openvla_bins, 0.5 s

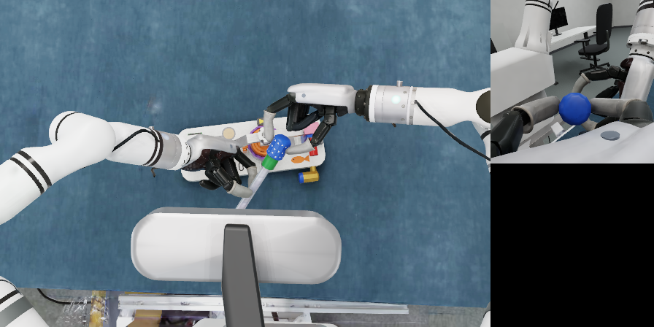R 58 -30 818, -64 76 -5, -74 -60 30, 28, tips -1 94 124, -16 120 151, -14 79 81, -30 80 71, -46 83 61. L 11 48 867, 80 59 -12, 36 -32 88, 13, tips -2 94 118, 21 109 144, 18 80 82, 34 81 71, 54 79 71. Camera 1120, 0 -15 -99

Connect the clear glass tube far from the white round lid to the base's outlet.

130 129 130 133 104 131 0 128 128 128 128 128 128 128 128 128 128 128 128 128 128 128 129 128 127 128 128 128 0 128 128 128 128 128 128 128 128 128 128 128 128 128 128 128
